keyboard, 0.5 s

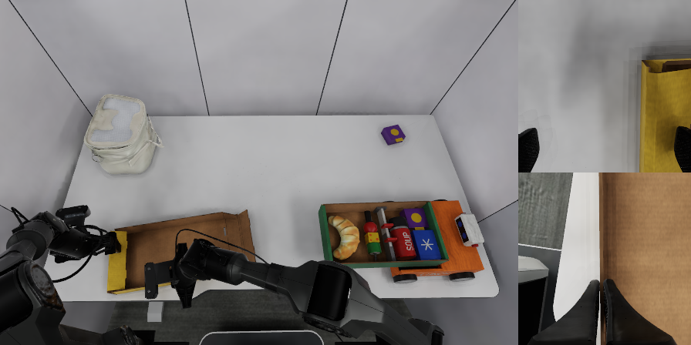R -201 815 144, -40 92 -2, -17 -5 98, 3. L -415 813 217, 6 99 8, 98 -7 16, 99. Camera 856, 0 87 49, 100 0 0

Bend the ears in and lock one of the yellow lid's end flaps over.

R> f1 s1 x3 L> d23 r1 s4 l3 x55
